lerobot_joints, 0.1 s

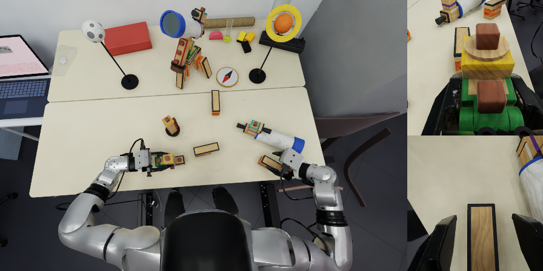R joints 20 -63 -26 -14 27 23 69, 207 -246 73, 39 59 -71, 84 -55 1, 52. L joints -37 78 -61 6 -63 -29 -61, 224 114 88, 10 -96 -28, -99 -11 1, 31. Camera 138 0 703, 27 -1 -96, -5 -100 0
{"right_j1.pos": 19.9, "right_j2.pos": -62.6, "right_j3.pos": -25.5, "right_j4.pos": -14.3, "right_j5.pos": 26.5, "right_j6.pos": 23.0, "right_j7.pos": 68.6, "right_grip.pos": 64, "left_j1.pos": -36.6, "left_j2.pos": 77.6, "left_j3.pos": -61.2, "left_j4.pos": 5.6, "left_j5.pos": -62.6, "left_j6.pos": -29.0, "left_j7.pos": -61.0, "left_grip.pos": 38}

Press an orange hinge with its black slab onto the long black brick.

{"right_j1.pos": 20.3, "right_j2.pos": -62.3, "right_j3.pos": -25.1, "right_j4.pos": -14.4, "right_j5.pos": 26.3, "right_j6.pos": 22.7, "right_j7.pos": 68.4, "right_grip.pos": 62, "left_j1.pos": -36.7, "left_j2.pos": 77.8, "left_j3.pos": -60.7, "left_j4.pos": 5.5, "left_j5.pos": -63.4, "left_j6.pos": -29.3, "left_j7.pos": -61.0, "left_grip.pos": 24}
